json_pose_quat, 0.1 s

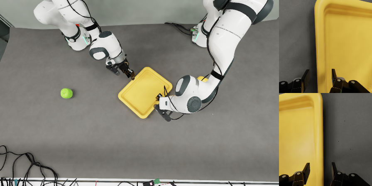R 354 -63 56, 28 31 -91, -61 -68 -42, 48. L 541 137 55, -30 -31 -90, -61 -67 43, 48. Camera 797 37 934, -34 -4 -94, 0 100 -4
{"right": {"position": [0.354, -0.063, 0.056], "rotation": [0.200, -0.912, 0.350, -0.075], "gripper": 0.048}, "left": {"position": [0.541, 0.137, 0.055], "rotation": [0.205, 0.909, -0.353, -0.085], "gripper": 0.048}}

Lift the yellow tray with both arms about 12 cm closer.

{"right": {"position": [0.359, -0.057, 0.046], "rotation": [0.202, -0.911, 0.350, -0.077]}, "left": {"position": [0.536, 0.135, 0.044], "rotation": [0.203, 0.911, -0.350, -0.078]}}
